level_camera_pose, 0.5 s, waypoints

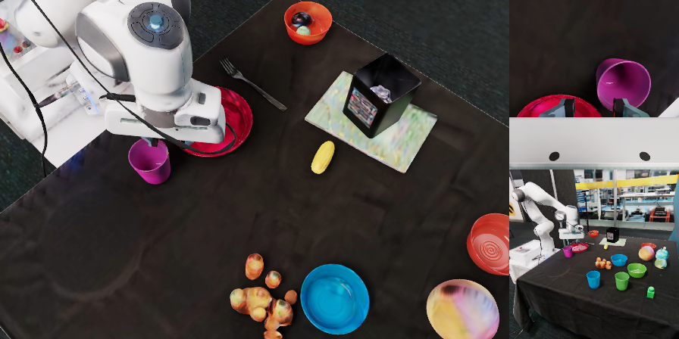R -158 651 394, -12 99 -1, -99 -12 4, 43. Camera 775, 0 89 46, 100 0 0
R461663349488599499401488504043

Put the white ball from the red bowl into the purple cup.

R493661391493600500402493520045
